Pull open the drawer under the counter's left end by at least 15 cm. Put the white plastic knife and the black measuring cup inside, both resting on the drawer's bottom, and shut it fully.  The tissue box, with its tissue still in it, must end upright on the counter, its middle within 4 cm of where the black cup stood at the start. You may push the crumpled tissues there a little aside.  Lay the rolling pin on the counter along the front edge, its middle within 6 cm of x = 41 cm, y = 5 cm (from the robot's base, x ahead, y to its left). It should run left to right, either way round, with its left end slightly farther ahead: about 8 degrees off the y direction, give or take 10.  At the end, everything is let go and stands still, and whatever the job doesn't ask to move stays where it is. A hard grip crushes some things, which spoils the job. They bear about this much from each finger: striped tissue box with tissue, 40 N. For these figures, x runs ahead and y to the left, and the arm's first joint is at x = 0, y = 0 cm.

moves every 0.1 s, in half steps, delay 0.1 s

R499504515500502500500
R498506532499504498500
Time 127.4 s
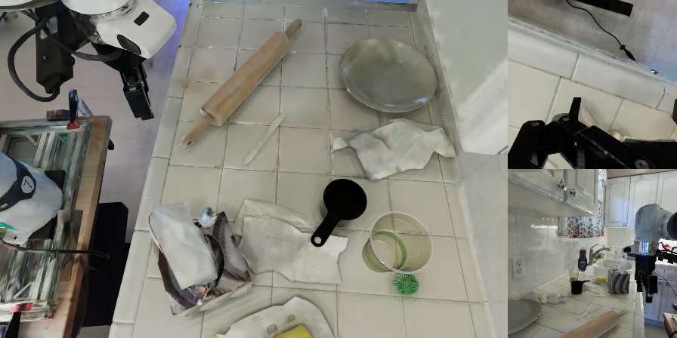C563 R450618346495600504473495596088e342518316

R494512561499508498495
R494516586499512496495
R494520599500514494500
R497516575501512496500
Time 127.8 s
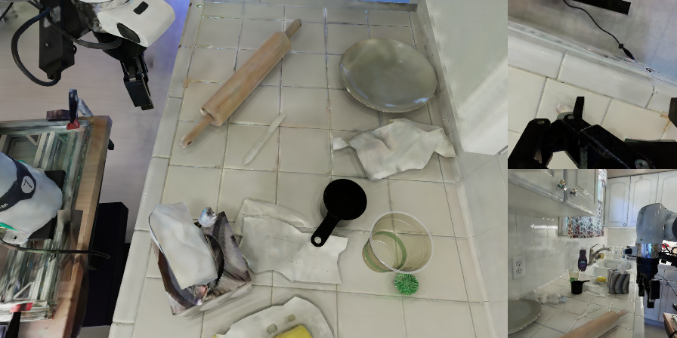C563 R449619354496600503475496597082e342518316

R497516575501512496500
R498516578501514496500
R498518591501514496500
R499514580501512497500
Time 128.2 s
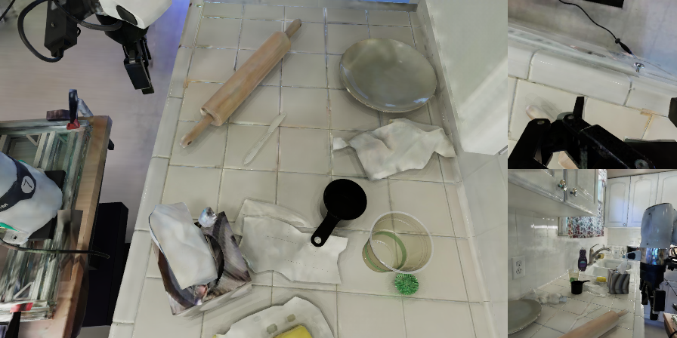C563 R447622365498600502480498598082e345517318

R500514584501512497492
R502514590503514497492
R501516601503516497494
R501514586503514497500
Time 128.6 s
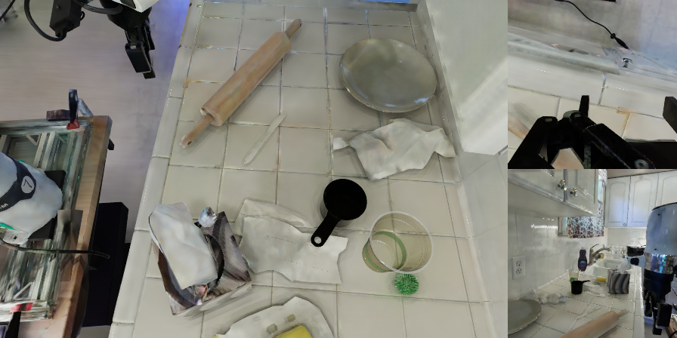C563 R446624376501600501485499599074e348516320

R499516589501512497500
R499516593501514497500
R497518602501514497500
R501514586501512497500
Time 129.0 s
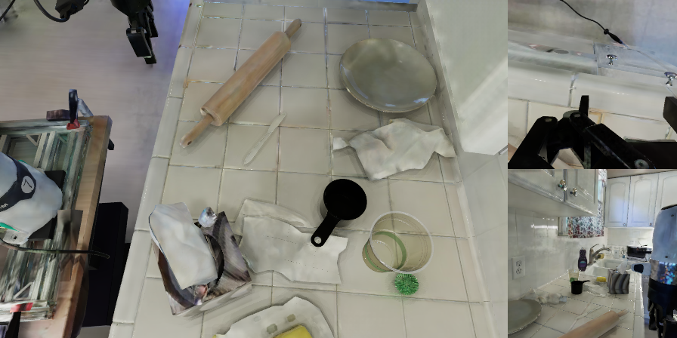C563 R445627388503600501491500600074e353515324

R502522584501512496493
R506528582500512494493
R504534589499514490494
R506548589498512486500
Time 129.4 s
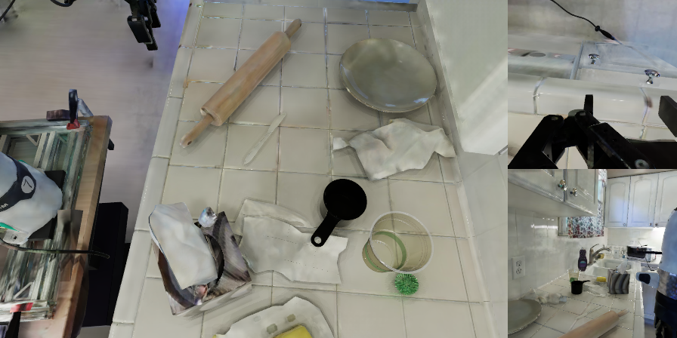C563 R444630401505600501497499600067e359515328

R508558584499512484500
R510562575501510483500
R514574563500510481500
R515580554501508477500
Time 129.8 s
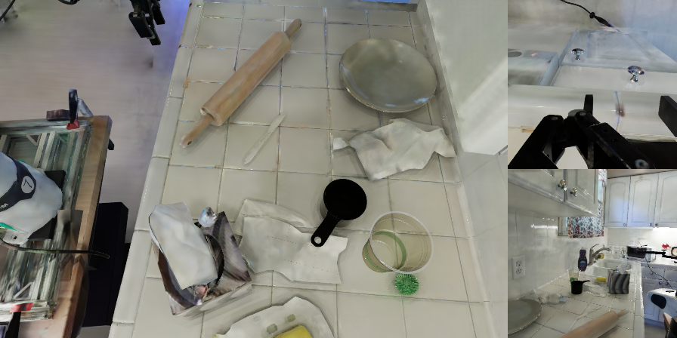C563 R443640413516599499502501600067e370515333

R515588552502508474500
R509568541503506484500
R508570537505506484500
R514566536505504482500
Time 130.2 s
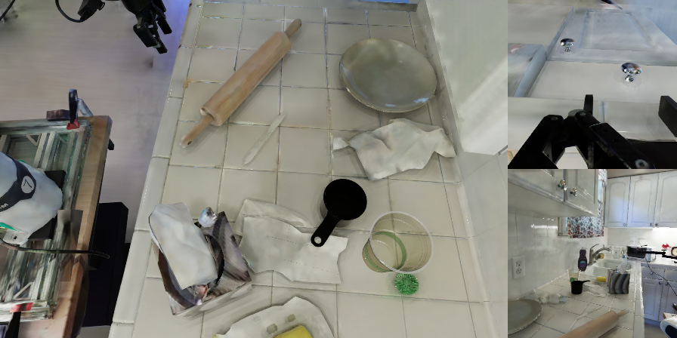C563 R444650417527596497504502600067e381517337

R513566534504504480500
R509564533503504484500
R505554530502504487500
R510544524503504489500
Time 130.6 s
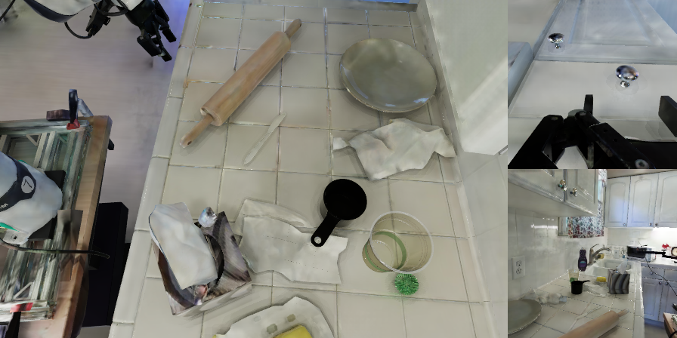C563 R444659421536593498505501600067e392520340

R512532519501504489500
R513526515499504490500
R514520510499502490500
R513518508499502490500
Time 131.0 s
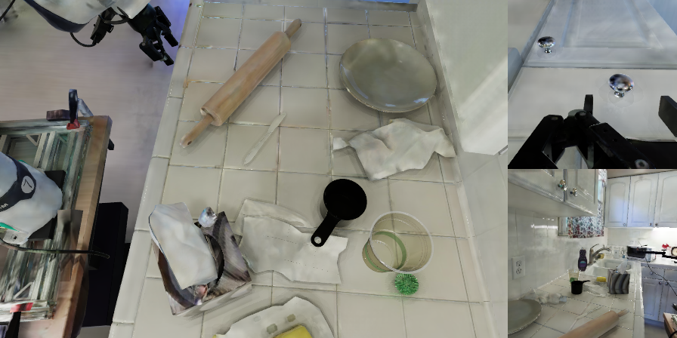C563 R444665423540592498506499600067e398523344

R513518508499502490500
R513518506497502490500
R511514507497502490500
R510508505498502492500
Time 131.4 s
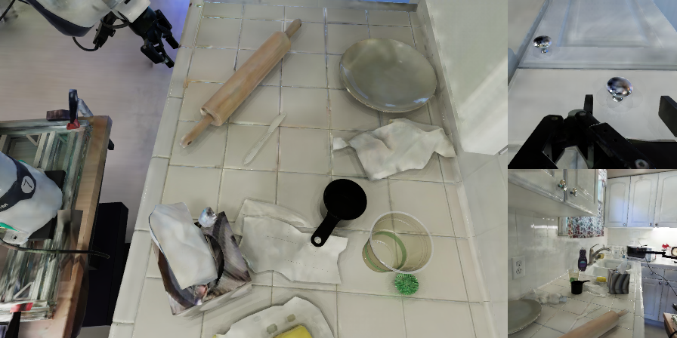C563 R445668424543590498506500600067e401525346

R510502505498502494500
R511498503
R513498500
R513498500
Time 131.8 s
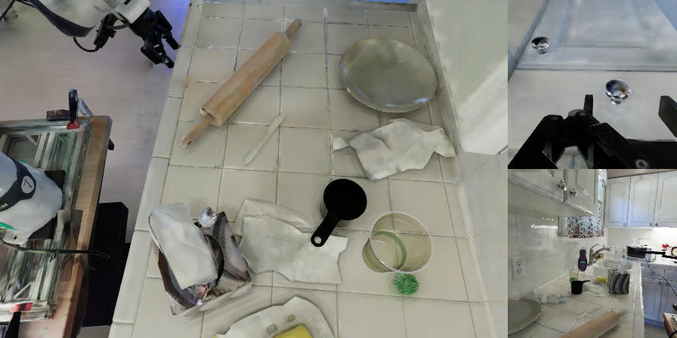C563 R445669424544590497506500600067e402526347

R508498499
R504500501
hold
hold
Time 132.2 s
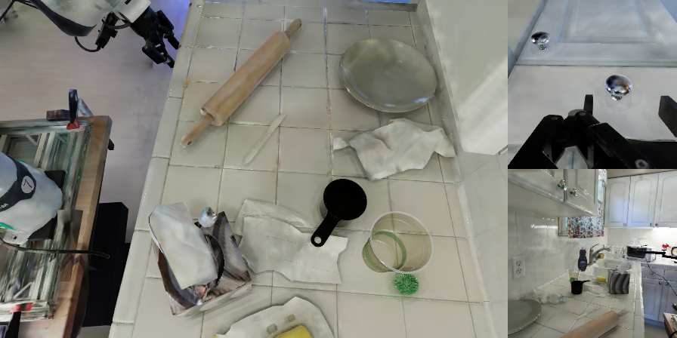C563 R446668424545589497507500600067e401526347

hold
hold
R510522499
R518538498
R518542498
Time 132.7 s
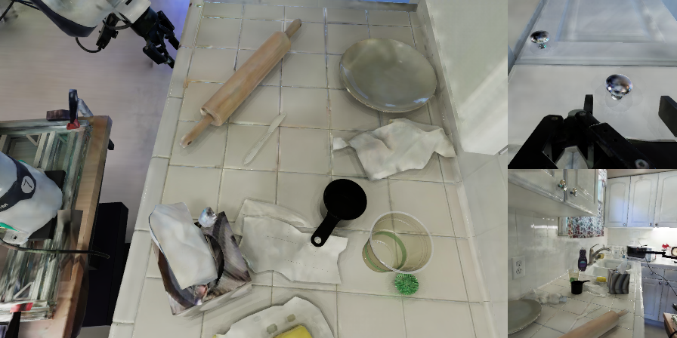C563 R447669424546589497507500600067e402527348

R517546501
R516542503
R514536506
R512532505
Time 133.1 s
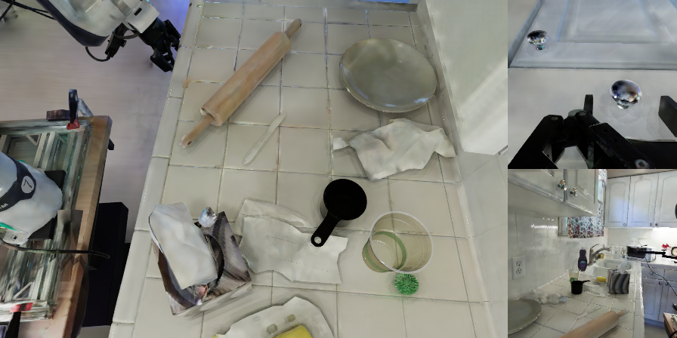C563 R450675423546589496507501600067e407530350

R508526506
R506522504
R506518504
R506518504
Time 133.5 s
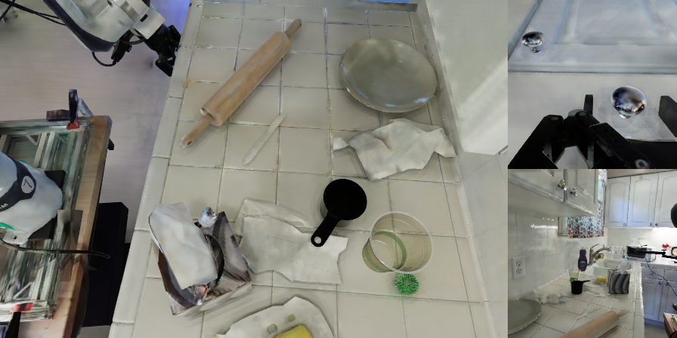C563 R452680423545589496507501600067e410533351

R508518504
R505512503
R501508504
R499502503
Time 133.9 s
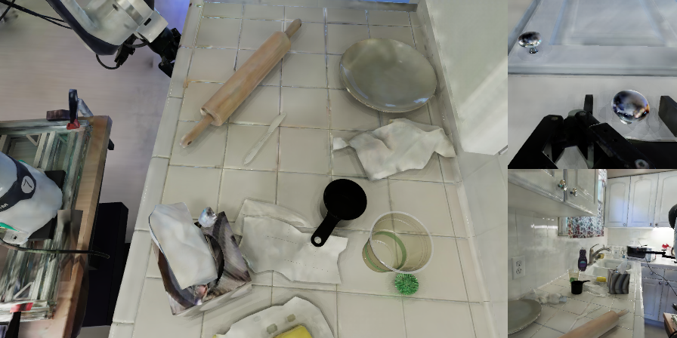C563 R453682423545589496507501600067e412535352

R497500503
hold
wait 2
R498498501503500501460
R498498501503500501460
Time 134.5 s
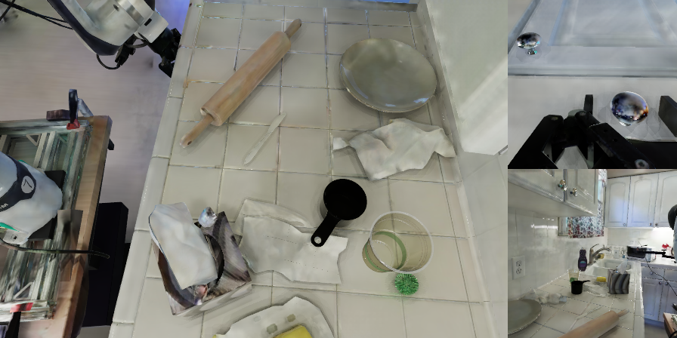C563 R453682424545589496507501600064e412535352

R498498501503500501460
R498498501503500501460
R498498501501500502460
R499500498500500500463
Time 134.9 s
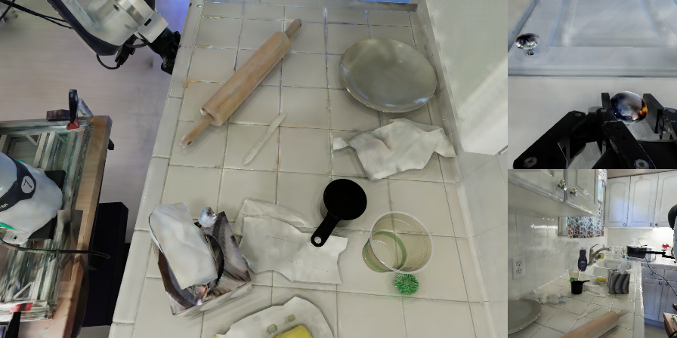C563 R453682424545589497507500600037e412535352

R499500498500500500464
R499500498500500500464
R499500498500500500464
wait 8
R483500499
R469500502
R439500505
R410500506
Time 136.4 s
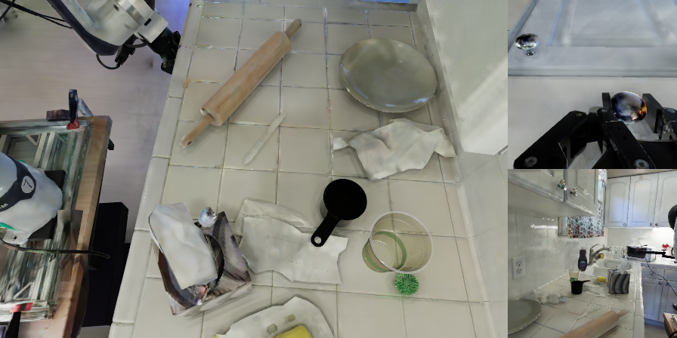C563 R452682424545589497507500600036e412535353

R399500507
R385500508
R381500509
R381500509
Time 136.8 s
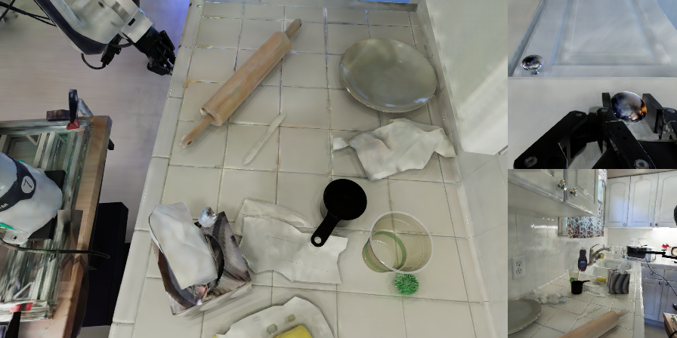C563 R441682425546589498507499600036e408533354

R378500508
R377500508
R379500510
R385500508
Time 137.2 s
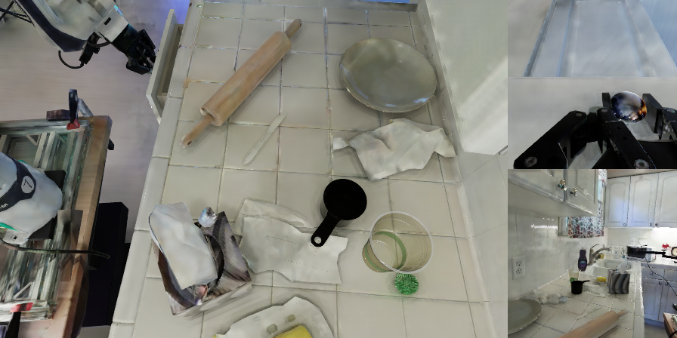C563 R425682426546589498507499600036e403531357

R393500507
R408500507
R420500507
R432500505
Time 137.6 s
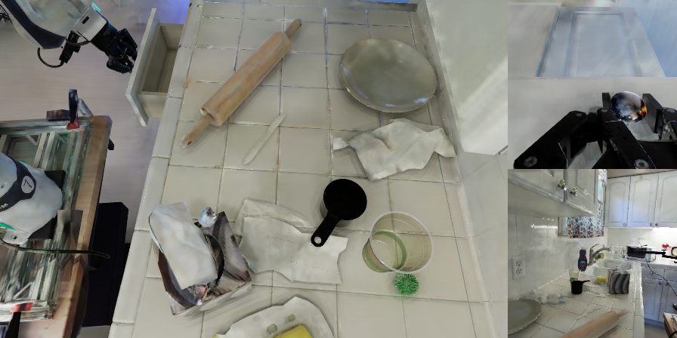C563 R415682427546589498507499600036e399531359

R447500505
R453500505
R457500503
R455500504
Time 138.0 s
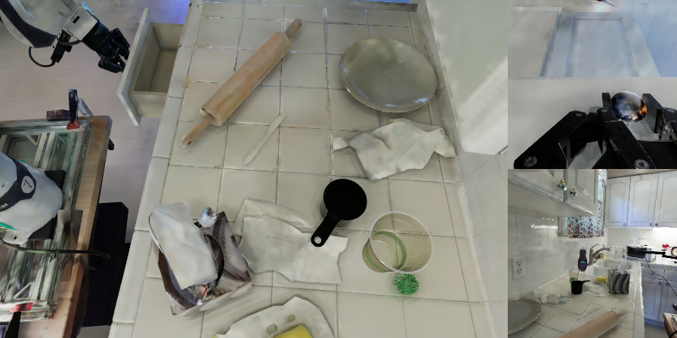C563 R410682427546589498507499600036e398531359

R453500505
R451500503
R451500503
R457500503
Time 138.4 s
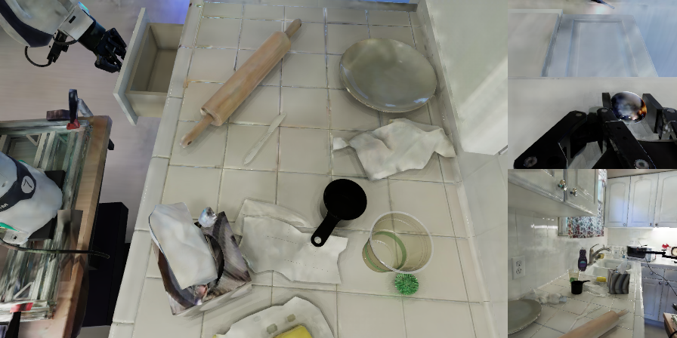C563 R407682427546589498506499600036e397530360

R463500503
R470500504
R473500502
R475500502
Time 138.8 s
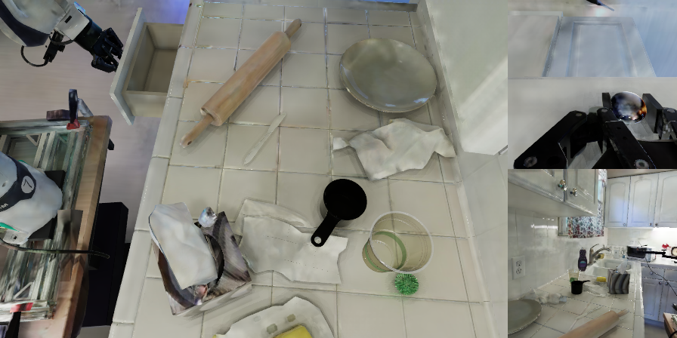C563 R405682428546589498506499600036e396531360

R484500501
R494500502
hold
R508500499
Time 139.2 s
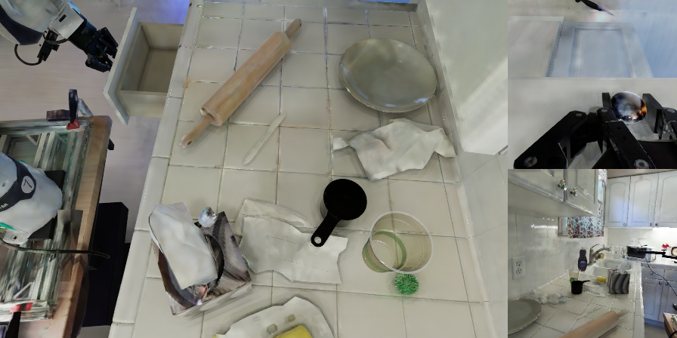C563 R401682428545589497507500600036e396531361

R511500501
R511500501
R511500501
R511500501
R511500501
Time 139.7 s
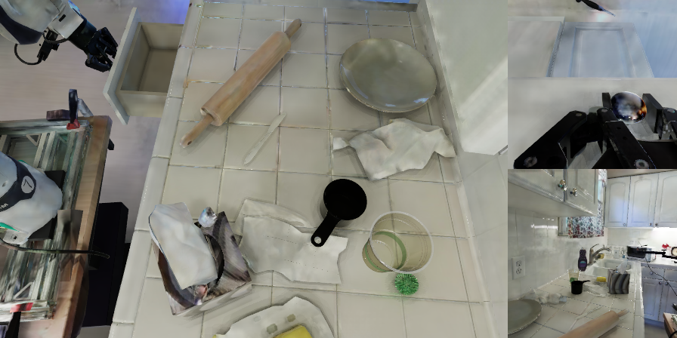C563 R401682428545589497507500600036e396531361

R511500501
R511500501
R509500501500500500522
R508500499500500500522
R508500499500500500522
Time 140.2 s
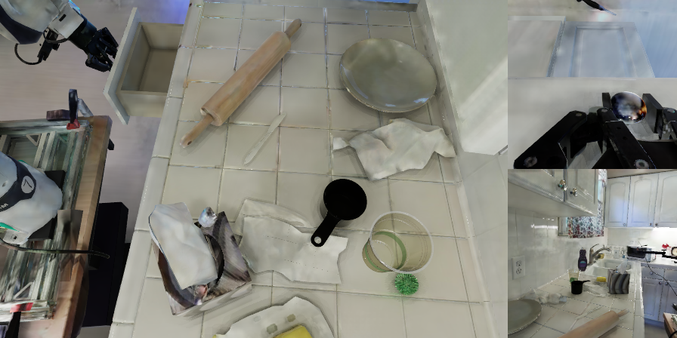C563 R402682428545589496507500600039e396531361

R501502502501498502516
R494502500501498502507
R492502501
R492502501
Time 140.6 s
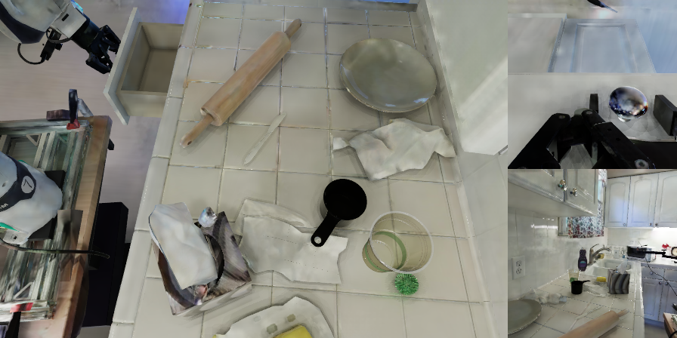C563 R403682428545589496508501600058e396531361

R492502501
R492500501
R492500502
R494500502
R494500500
R491486499501498504500
R489472497502498506500
R480434492502500512500
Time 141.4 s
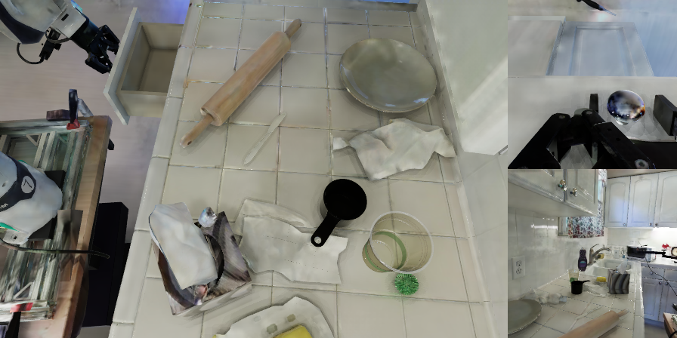C563 R402682428544590497507500600058e396530360

R476396485501502516500
R490364476502500520500
R506352467504500520500
R521382462505498509500
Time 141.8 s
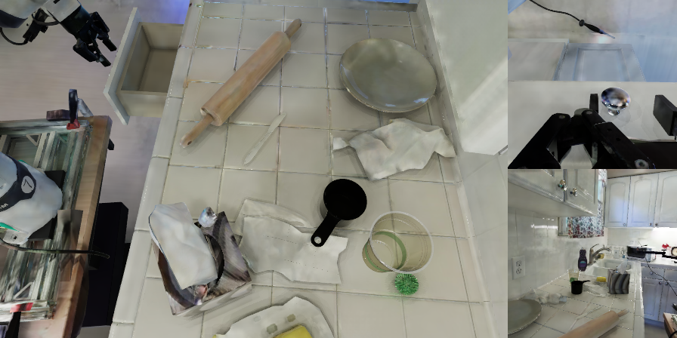C563 R396671430530595496507502600058e390524352

R542396448504498505500
R542424448503498503500
R554414445501498510500
R547430457502498508500
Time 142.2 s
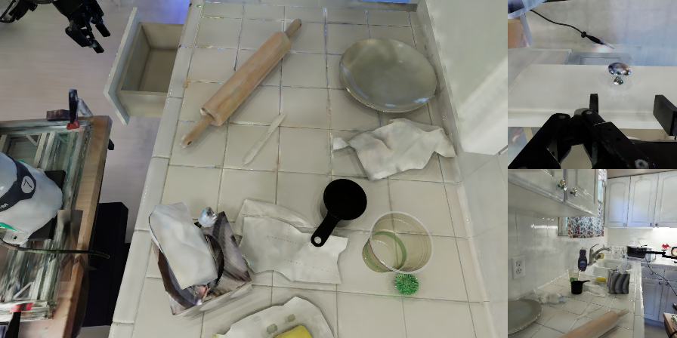C563 R399657426522598497506501600058e372516339

R566422449503494510500
R574416436501490515500
R578424429499486515493
R576432429498482513493
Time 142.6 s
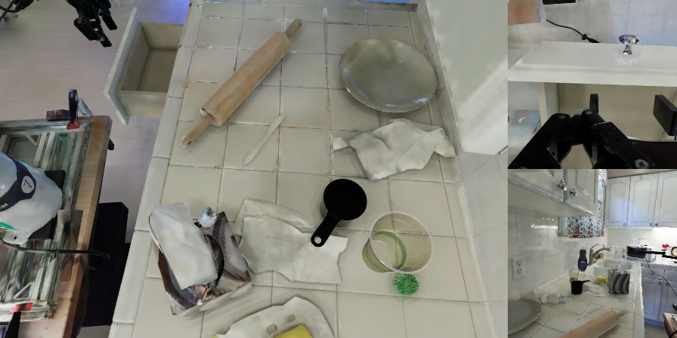C563 R410646420515599500503499600057e361515331

R564446433497480511495
R538466448497484509500
R536472448495484510495
R540472447495482510495
